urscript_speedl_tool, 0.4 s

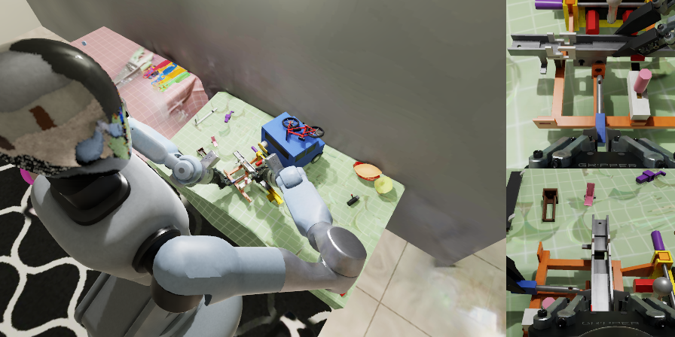R 2 1045 667, -43 70 57, 78 -2 62, 24. L -90 1068 626, 42 85 32, 60 0 -80, 10. Camera 1122, 0 84 55, 100 0 0

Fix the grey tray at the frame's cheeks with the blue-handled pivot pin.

speedl(in_tool([-0.014, 0.000, 0.013, 0.00, 0.00, 0.00]), a=5) # right
rq_move(255) # right
speedl(in_tool([0.000, 0.000, 0.000, 0.00, 0.00, 0.00]), a=5) # left
rq_move(255) # left
